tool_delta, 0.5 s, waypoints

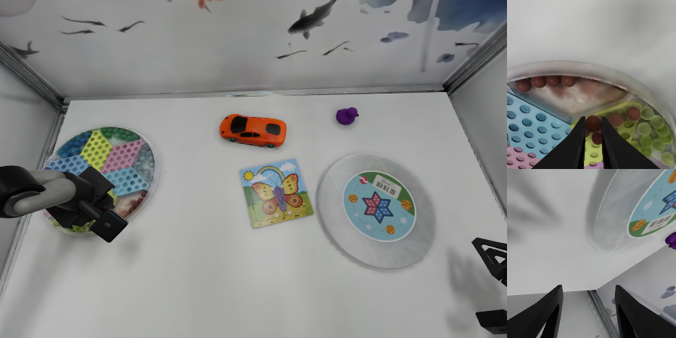R 455 466 33, -8 72 69, -80 -46 38, 44. L -310 500 121, 1 100 1, -61 1 -79, 13. Camera 551, 1 92 39, 100 -1 0

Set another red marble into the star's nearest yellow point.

R500500500500500500502 L485509496500500476496
